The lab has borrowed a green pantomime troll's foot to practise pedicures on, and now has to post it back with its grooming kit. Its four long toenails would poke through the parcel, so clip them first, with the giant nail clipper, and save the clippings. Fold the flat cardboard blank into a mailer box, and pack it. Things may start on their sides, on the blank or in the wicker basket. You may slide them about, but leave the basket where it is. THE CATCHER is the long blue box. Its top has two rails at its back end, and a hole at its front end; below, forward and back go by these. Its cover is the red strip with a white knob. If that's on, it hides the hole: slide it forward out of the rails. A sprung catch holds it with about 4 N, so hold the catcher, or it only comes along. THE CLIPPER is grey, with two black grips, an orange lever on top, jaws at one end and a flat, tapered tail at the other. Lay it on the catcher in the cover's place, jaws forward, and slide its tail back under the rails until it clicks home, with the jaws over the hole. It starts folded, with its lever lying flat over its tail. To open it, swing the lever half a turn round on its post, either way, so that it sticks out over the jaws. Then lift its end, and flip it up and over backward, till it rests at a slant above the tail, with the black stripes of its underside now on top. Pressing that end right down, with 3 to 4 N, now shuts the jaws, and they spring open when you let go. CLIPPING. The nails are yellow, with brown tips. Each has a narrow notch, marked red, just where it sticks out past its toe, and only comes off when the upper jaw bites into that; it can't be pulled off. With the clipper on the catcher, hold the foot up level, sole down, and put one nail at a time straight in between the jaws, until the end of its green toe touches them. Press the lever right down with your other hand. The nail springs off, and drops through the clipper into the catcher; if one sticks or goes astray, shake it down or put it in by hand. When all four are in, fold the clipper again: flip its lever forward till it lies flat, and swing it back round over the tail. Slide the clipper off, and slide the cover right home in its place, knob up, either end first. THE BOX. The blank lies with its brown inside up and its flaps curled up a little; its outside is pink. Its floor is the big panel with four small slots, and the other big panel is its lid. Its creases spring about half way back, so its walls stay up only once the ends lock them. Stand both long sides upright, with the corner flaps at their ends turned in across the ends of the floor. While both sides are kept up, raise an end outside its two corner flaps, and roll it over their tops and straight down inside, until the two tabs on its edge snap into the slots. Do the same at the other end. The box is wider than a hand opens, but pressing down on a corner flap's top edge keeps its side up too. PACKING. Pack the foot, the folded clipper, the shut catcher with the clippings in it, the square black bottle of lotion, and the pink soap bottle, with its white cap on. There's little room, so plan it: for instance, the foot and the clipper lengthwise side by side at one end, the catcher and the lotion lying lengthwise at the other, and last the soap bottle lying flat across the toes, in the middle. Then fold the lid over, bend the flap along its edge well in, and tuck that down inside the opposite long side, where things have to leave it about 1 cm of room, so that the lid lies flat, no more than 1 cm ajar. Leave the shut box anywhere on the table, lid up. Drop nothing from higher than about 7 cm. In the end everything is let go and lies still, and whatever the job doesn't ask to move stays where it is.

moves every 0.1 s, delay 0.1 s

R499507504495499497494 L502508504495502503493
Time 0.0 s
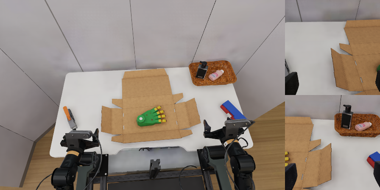C561 R579692320496547588600495508100 L429695311505549587600494497100

R498514507489497494494 L503515509489504506493
R497522510483495491489 L504525513483507509487
R497527511480494490492 L506530514480508509490
R497530510478493491488 L507533514479510507485
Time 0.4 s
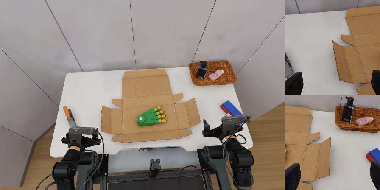C561 R578696322497557582599489511089 L430700313505561579600501493086

R497531509478492492491 L507533513479511506489
R497532508478491494487 L507534511480512503484
R497533507477490495491 L507534509480512502488
R498533505477490497486 L507535507480513499483
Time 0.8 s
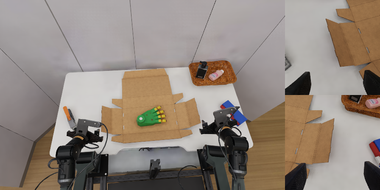C561 R578705325497575566596483523072 L431712316507580560598505481065

R498533503478490498490 L507535505480514496488
R499533502479489500486 L509535502481515493482
R500533501479488502490 L510535499481514490487
R498532500480488506485 L511534497483512488480
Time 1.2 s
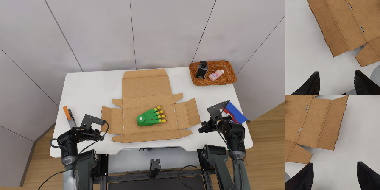C561 R577716326493589545592489537054 L432724317518591536594495466041

R496532499480488508489 L511533496484512486486
R495531497482488511484 L513531494486511483480
R494531496483489514489 L514529493488509481486
R493529495485489516484 L515524493491507480482
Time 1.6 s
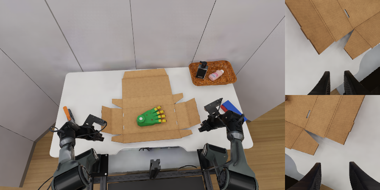C561 R577726326481596523587505549034 L435735315536592515586473456015

R492526495487490517488 L514519494494505482488
R493518495491493513494 L511512496496503487500
R494515496494495513489 L507505498498501492500
R494513496495496513489 L505502500499499496500
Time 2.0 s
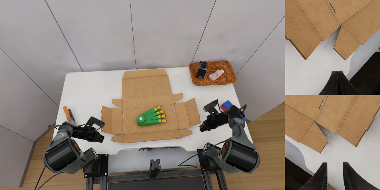C561 R575734326466594507580525555017 L439741313552585505577456453000

R494513496495496512495 L504500500499498497500
R493511496496497511500 L504500499
R494507496497498508500 L504500499
R494506496498499508492 L504500499
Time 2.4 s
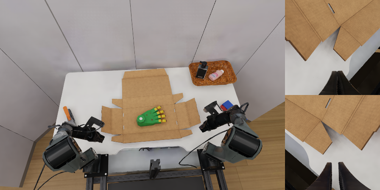C561 R574738325456590501575536556008 L439741313553585505576455454000

R494507496498499510492 L504500499
R494508496497498511500 L504500499
R494507497498498510500 L504500499
R495504497498499507500 L503500499
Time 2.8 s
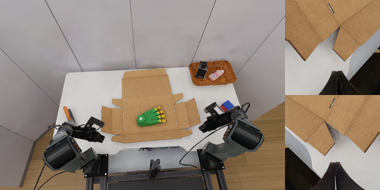C561 R574740325449586499571543556000 L439741313554584505576454454000

R496501498499500505500 L502500500
R496500498499500504500
R496500498499500503500
R496500498499500503500
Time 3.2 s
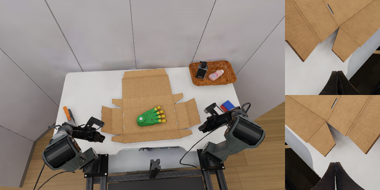C561 R573741325447585498569545556000 L439741313555584505576453455000

R496500497499500503500
R497500498
R497500497
R496500497499500503500
R496499497
R496500497
R496500497
R496500497
R496499497
R496499497
R497500498
R497500498
R497499497
R497499498
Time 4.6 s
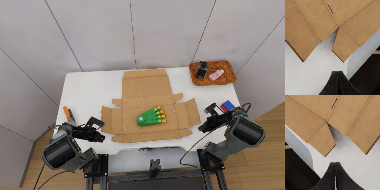C561 R573741325446584498569546556000 L439741313555583505576453455000

R497499498
R497499498
R497499498
R497499498
R497499498
R498499498
R498500498
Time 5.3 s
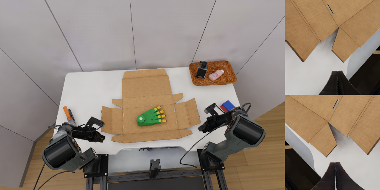C561 R573741324445583498569547556000 L439741313555583505576453455000

hold
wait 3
R500509499 L500508500
R500518499 L500517500
R502529500 L499528502
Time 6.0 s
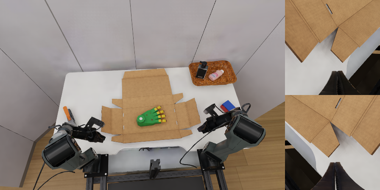C561 R572742323443582496567549556000 L440742313556583504575452455000

R505535502 L497535504
R500532502501500497500 L501532505502500503500
R495526502502500497500 L505526505502500503500
R486515502501500497500 L514515504502500503500
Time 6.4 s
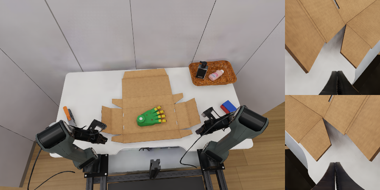C561 R571752323443582496567550555000 L441752313557582504575451456000

R479507501 L521507503
R476500503 L524500504
R477495505 L523495505
R479490507 L521490508
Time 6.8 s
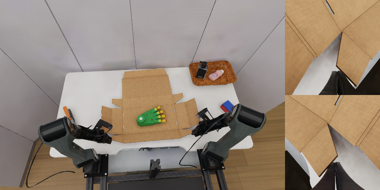C561 R564754323443582496567549556000 L448754315556583505575452454000

R480487508 L520487509
R480487507 L519487509
R479487506 L519486511
R484483507501501497500 L515484511501499502500
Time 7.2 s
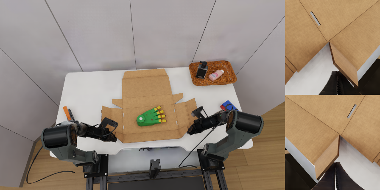C561 R557750324445583496568548555000 L455751316555584504575453455000

R490480507501501495500 L511482511501499504500
R502473510501501489500 L499475511501500510500
R512469511501500485500 L489470509501501515500
R516474522498503486500 L483473517501502513500
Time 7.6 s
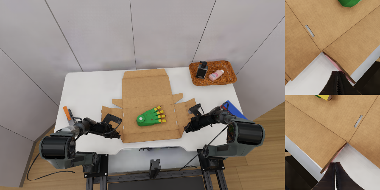C561 R554744326450587497572543554000 L458744319550587504579457456000

R517482531497506488500 L481480526502503510500
R514489541497508492500 L483488536504505504500
R513495544496509495500 L484493541505506500500
R512498545496509496500 L485497543505507499500
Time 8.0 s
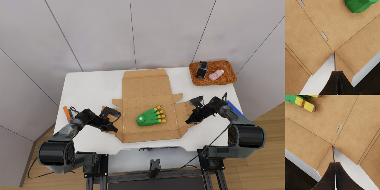C561 R558738336460591497580537548000 L453739327542591503581464453000

R508498532497506497500 L490498531505506499500
R508498532497506497500 L491497532505505498500
R510498537497507497500 L490497536505506498500
R512499544497509496500 L488497543505506497500
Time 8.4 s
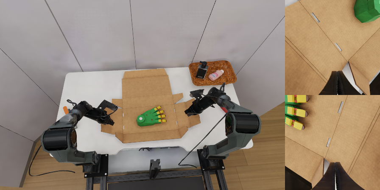C561 R560738347461592495584538539000 L449739337544590503577464447000

R510499534498508497500 L491497534505505498500
R510500534497508497500 L491498534505505498500
R511501538497508497500 L490499537505505497500
R513502545496509496500 L488500543505506497500
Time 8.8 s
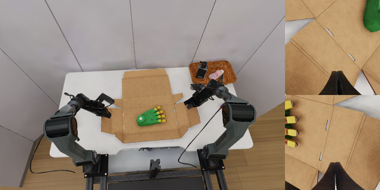C561 R562739359462592493587538530000 L445739348547588503572464441000

R511501534498507496500 L490500533504504498500
R511502533498508496500 L490501533504505498500
R511503537497508497500 L490502537505505497500
R513504544497510497500 L488503543506506497500
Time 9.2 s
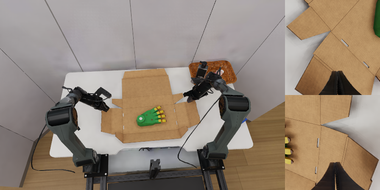C561 R564741370464593492591537521000 L441741359550587503568463436000

R511502533498507497500 L491501532505504498500
R510504530498507497500 L491502532504504498500
R511507532498507496500 L489504535504505498500
R510506528498506497500 L491504531504505498500
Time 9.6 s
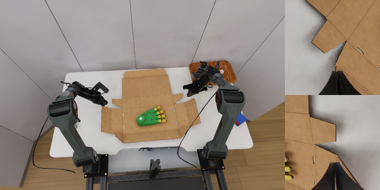C561 R566744381464593491592537511000 L437743370553585504563463431000

R508516520499505497500 L494513522503503499500
R506525513500503497500 L495522515503502499500
R505532509502502497500 L497530511503501500500
R506534510504501497500 L497533510504500501500
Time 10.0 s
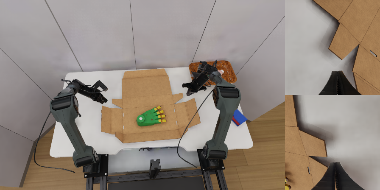C561 R567751385465593487593536505000 L436750375556583502559462429000

R498525509505501498500 L501527510504499502500
R489516508504500498500 L507521508503499501500
R480506507504501499500 L516511506
R473500507503501499500 L524503506
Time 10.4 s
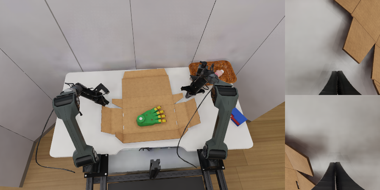C561 R566759385466593488594535505000 L437759377556583503559463428000

R472493506503501499500 L527496505
R473487505503501499500 L526491504
R475483504504501499500 L523485504502499502500
R474479504504501499500 L523480504502499502500
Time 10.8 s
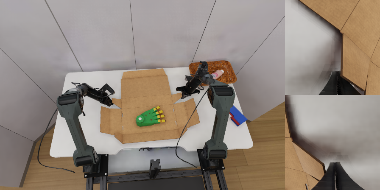C561 R558759385466593488594534505000 L445760377556583502558463428000

R474479503504501499500 L522479504503499501500
R475480503503501499500 L521481504503499501500
R484477503 L516480504502499501500
R493473503 L513478504502498501500
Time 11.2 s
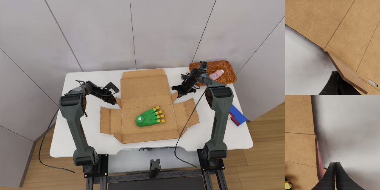C561 R551754384467594489594534505000 L452755377555583502558463427000

R502468502504499499500 L504475504502498501500
R508464503505498498500 L497472503
R505468497508494496514 L495476502502501501514
R501474490510489493506 L494481503503502501506
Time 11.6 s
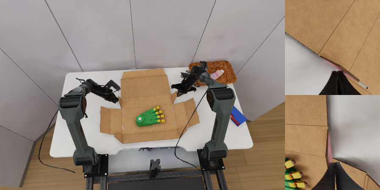C561 R550747383466593489594534506002 L453749377555583503559463429002

R495483483513485491500 L495485504503502502500
R488489479515481489500 L495486504503503503500
R485492480517480489506 L496486504504503504509
R485491481518479489507 L496486504504504505509
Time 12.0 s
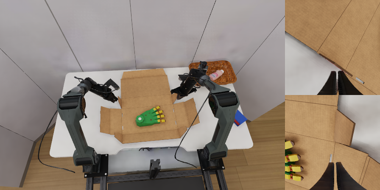C561 R549742373475597492594526524004 L452747376555584502558464427004

R485491481518479489507 L497487504504505506510
R485491481518479490500 L499487504504507507506
R484491482518480490505 L499488503504508507507
R483490482518481491500 L499488503505509508505
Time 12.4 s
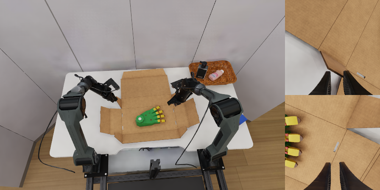C561 R544741363487599501586511549012 L451745376550587500556468423017

R482490482518481491505 L500488503505509509508
R482489482518481492500 L500489504505510509506
R481489482518480492505 L501489504506511510508
R480489482518480492500 L500490504506512511505
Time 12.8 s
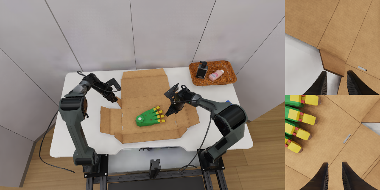C561 R540740353497599513573493568018 L451744376542590497550474417027

R479489482518480493505 L500490504506512512507
R478489481518480494500 L500490505506512512506
R477489480517480494505 L500490505506512511508
R476489479517480494500 L500490505506512511506
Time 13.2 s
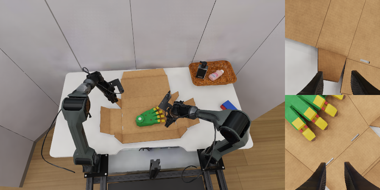C561 R536739344504596528553474580024 L451743376531595494540481410037

R477489478516480494505 L500491505506511510508
R479489477515480494500 L500491505506510510505
R480490478514482494500 L500491505506509509507
R482490481513484495500 L500491506505508508506
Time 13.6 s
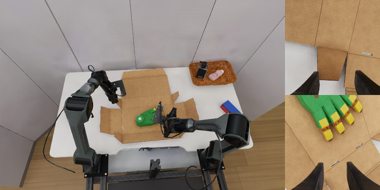C561 R530738334503590543530458585029 L452743375521598493529487405046

R484491485511487496500 L500490506505506506500
R487494488509489497506 L500490506505504505505
R490496490507491497506 L500491506505503504505
R491497492506493498500 L500491506504503503500
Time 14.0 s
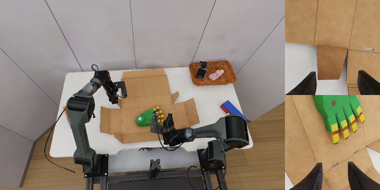C561 R526736328501585553515448584033 L452743375514599493523490403054

R491498493505494499500 L501491507504502502500
R491498493505494499500 L501491507505502502500
R491497494505494499500 L501491507505502502500
R492497494505494499500 L500491507505503503500
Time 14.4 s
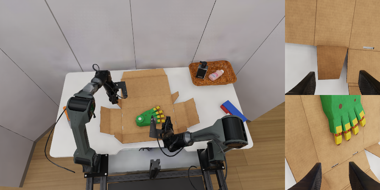C561 R525737325501583556507444583035 L452743375512599493521490403055

R493497496504495500500 L500491507504502502500
R494497498503497501500 L500491507504501502500
R495497500502498502500 L501491507504501501500
R495497501502499502500 L501492506504501501500
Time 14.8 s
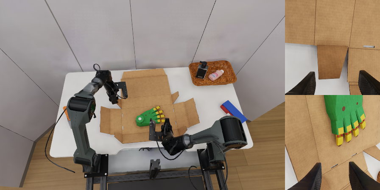C561 R524737324500582558503442581035 L452743375511599493520491402055

R495497501502499502500 L500492506504500501500
R495497501502499502500 L500492506504500501500
R495497501502498502500 L500492506504500501500
R495497501502498502500 L500492506504500501500
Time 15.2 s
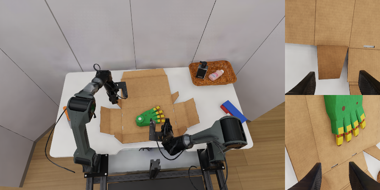C561 R524737324500581558504442581035 L452743375511599493520491402055

R495497501 L501492506504500501500
R494497500 L501493506503500500500
R494497500 L501495505
R494497501 L500496505
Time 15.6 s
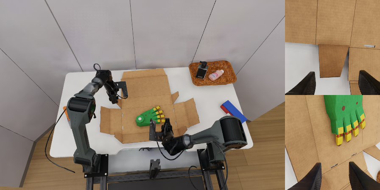C561 R524737324500581558503442581035 L452742376510599495520493402055

R495497501 L500497504
R495497501 L500497504
R495497501 L500497503
R494497501 L500497503
R494497501 L500497503
R495497500 L500497503
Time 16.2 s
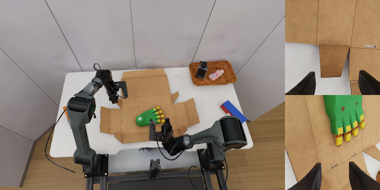C561 R524736324500581559503441581035 L452741376510599495520493402055

R495498500 L500497503
R496498500 L500497503
R496498500 L500498503
R496498500 L500499502
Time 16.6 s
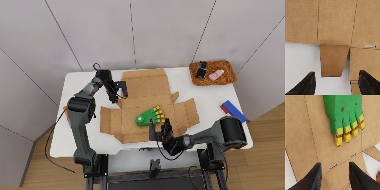C561 R524736324500581559503441581035 L452741376510599495520493402055

R496498500 L500499502
R496498500 L500499502
R496498500 L500499502
R497498500
R498499500
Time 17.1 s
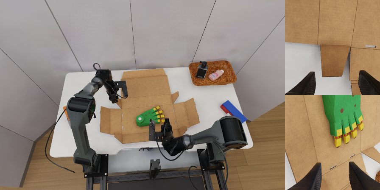C561 R523736324499580559503441580035 L452741376510599496520494402055

R498499500
R498499500
R498499499
R496506494501499500505 L499501500501502502508
R495512489501498499505 L499502500501503503508
R494522482502496498511 L498502500502504504510
R493530477503494497509 L499502500501505504507
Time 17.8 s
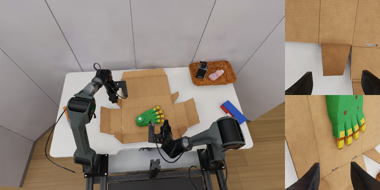C561 R522738322499580561501439580041 L451741377508600496518495402064

R494525481502495499500 L500502499501504503500
R493525486501496500506 L500503499501504503508
R493527489501496499506 L500504499501504503508
R495529499501497499500 L499504499501505504511
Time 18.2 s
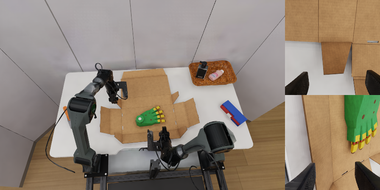C561 R521746316497577563495437577052 L451741377505600497515496401075

R496528509 L499505498501505504507
R498522515499499501489 L499505498501505504510
R499518517499500501489 L499505498501505505508
R500509512499500500473 L499505497500504503500
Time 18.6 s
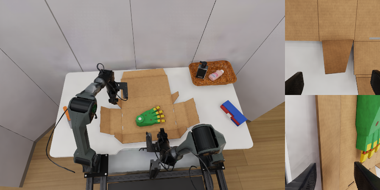C561 R519754318496577564493436576046 L451741377501600498511498401088

R500503507499501500478 L499505497500503502500
R501498504499501500469 L499504497
R501495504499500500478 L500504497
R501496503500500500492 L500503497
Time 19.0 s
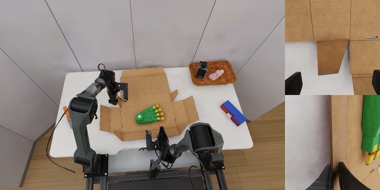C561 R519755321496576565493435576006 L450742377499600499509499400090

L500503498
R501502499492501500500 L500503498
R501501501487501499500 L500503498
R500500503481501499498 L501503498
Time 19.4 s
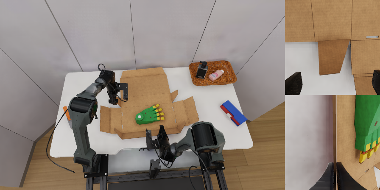C561 R519754322495577563492436577003 L450742377499600499509499400090

R499500503478501499498 L500503498
R499502504476501499498 L501503497
R499503504475500500498 L500503497
R499504504475500500498 L500502498
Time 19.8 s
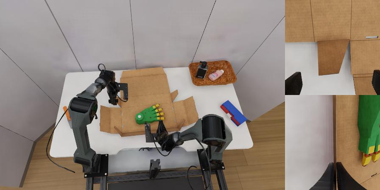C561 R519752325498589546491454588003 L450742377499600499509499400090

R500506505475500499498 L500502498
R500508505474501499498 L500502498
R501510504474501499498 L500502498
R501513503476501499498 L501502498
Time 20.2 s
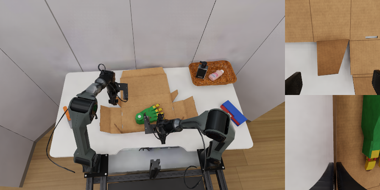C561 R518751328500597522491478597003 L450742377499600499509499400090

R501516501480500499498 L500502498
R501517499485501499498
R501521496490501499498
R501524495493501499498
